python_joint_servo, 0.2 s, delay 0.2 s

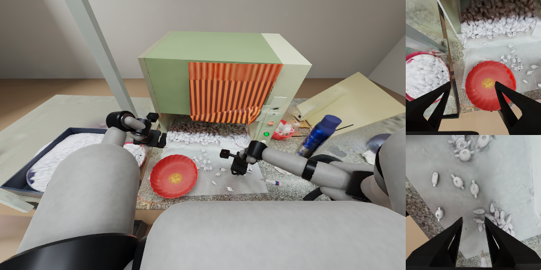R joints -21 40 -53 -106 -2 59 -35, 431 -111 56, 8 19 -98, 92 -39 1, 44. L joints 3 37 12 -128 60 89 19, 481 280 217, 42 -7 -90, -17 -99 0, 89. Torso joints 704. Base. Camera 64 58 698, 70 0 -72, 0 -100 0
right.servo_j([-0.368, 0.701, -0.927, -1.855, -0.037, 1.029, -0.618])
right.gripper.move(0.044)
left.servo_j([0.050, 0.642, 0.215, -2.234, 1.047, 1.557, 0.340])
left.gripper.move(0.089)
torso.move(0.704)
base.move(0.000, 0.000, 0.000)

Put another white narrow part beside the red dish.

right.servo_j([-0.418, 0.672, -0.964, -1.717, -0.121, 0.868, -0.717])
left.gripper.move(0.090)
